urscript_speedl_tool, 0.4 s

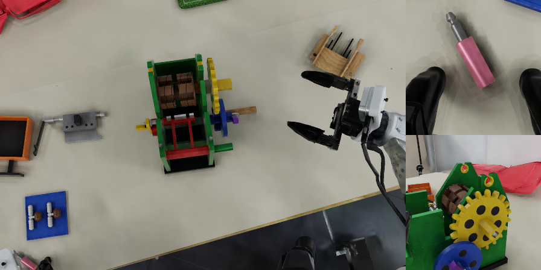R 153 628 217, -95 -11 31, 31 1 95, 80. L -316 820 -43, -21 87 45, 90 0 43, 44. Camera 835, 0 97 25, 100 0 0

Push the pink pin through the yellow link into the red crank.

speedl(in_tool([0.000, 0.000, 0.000, 0.00, 0.00, 0.00]), a=5) # right
rq_move(2) # right
speedl(in_tool([0.000, 0.001, 0.000, 0.00, 0.00, 0.01]), a=5) # left
rq_move(255) # left
